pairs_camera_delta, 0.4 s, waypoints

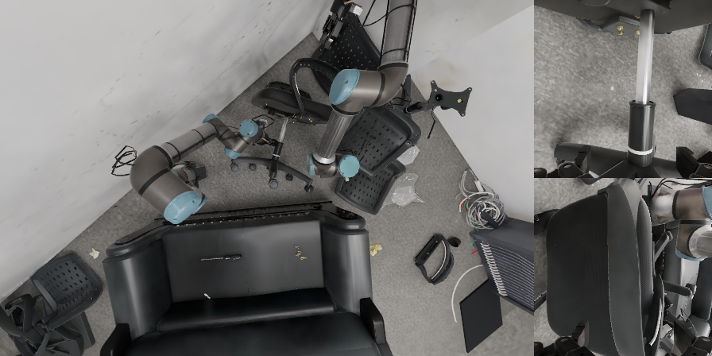R 256 -601 888, -32 67 67, 5 72 -70, 87. L 9 -204 1147, 30 5 95, 91 28 -31, 87. Camera 1529, 5 11 -99

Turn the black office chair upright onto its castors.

R: position x=-11 y=-3 z=+11 rotation rx=-3.2 ry=-1.7 rz=-6.4 | L: position x=+37 y=+5 z=+40 rotation rx=-2.4 ry=+1.3 rz=+2.5
